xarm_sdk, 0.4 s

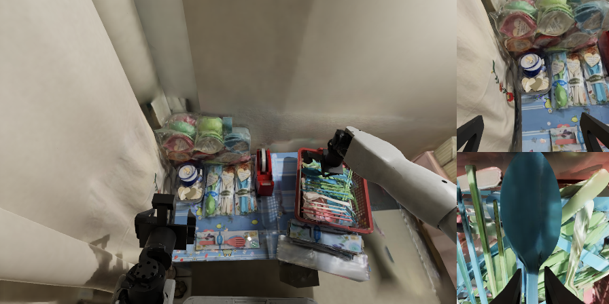R 601 -305 92, -2 0 -100, 98 -18 -2, 20. L 353 218 329, 81 5 -58, -2 -99 -12, 88. Base. Camera 158 60 889, 56 2 -83, 1 -100 -2
right.set_servo_cartesian([600.7, -305.2, 92.4, -178.9, 0.1, 79.4])
right.set_gripper_position(186)
left.set_servo_cartesian([353.4, 217.7, 329.2, -168.1, -53.8, -11.0])
left.set_gripper_position(829)
base.move(0.0, 0.0, 0.0)

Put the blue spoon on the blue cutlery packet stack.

right.set_servo_cartesian([605.1, -278.5, 150.7, -180.0, 0.2, 90.8])
right.set_gripper_position(0)
left.set_servo_cartesian([353.5, 217.7, 329.3, -168.1, -53.8, -11.0])
base.move(0.0, -0.1, 0.0)
